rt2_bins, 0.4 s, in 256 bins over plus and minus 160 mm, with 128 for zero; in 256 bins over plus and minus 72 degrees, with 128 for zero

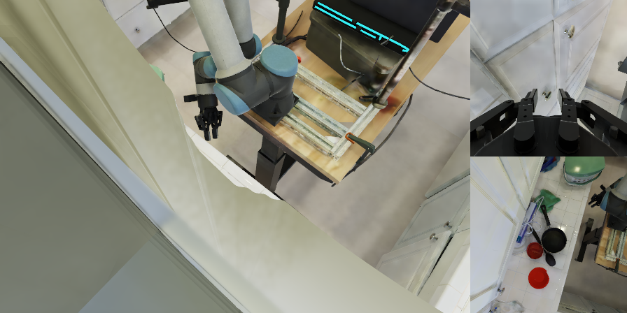R 206 -118 -86, 53 58 -63, -80 10 -59, 34. Camera 603 352 1027, -32 -28 -91, -66 75 0

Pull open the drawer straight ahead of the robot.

0 137 174 118 126 110 151 153
